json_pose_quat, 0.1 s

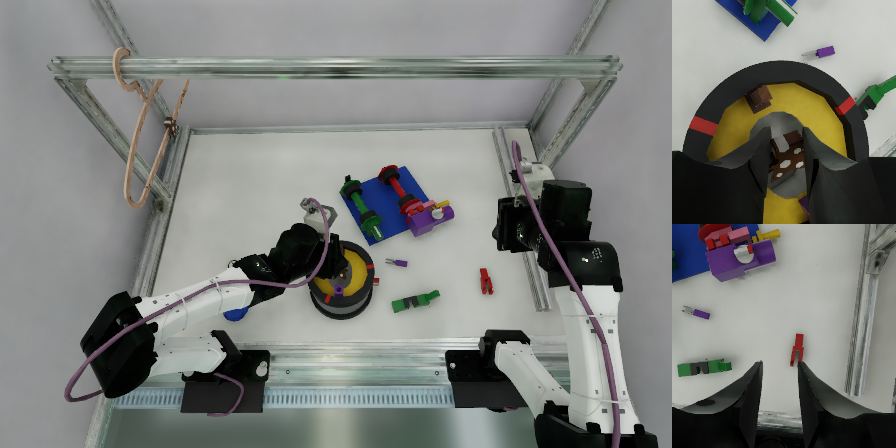R 220 -303 271, 74 7 -67, 9 -100 0, 30. L 224 34 140, 58 -59 -57, -48 -81 35, 25. Camera -167 16 969, 51 3 -86, -1 -100 -4
{"right": {"position": [0.220, -0.303, 0.271], "rotation": [0.018, -0.911, -0.044, -0.409], "gripper": 0.030}, "left": {"position": [0.224, 0.034, 0.140], "rotation": [0.269, 0.871, -0.156, 0.380], "gripper": 0.025}}

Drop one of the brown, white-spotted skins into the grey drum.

{"right": {"rotation": [0.018, -0.912, -0.044, -0.408]}, "left": {"gripper": 0.040}}
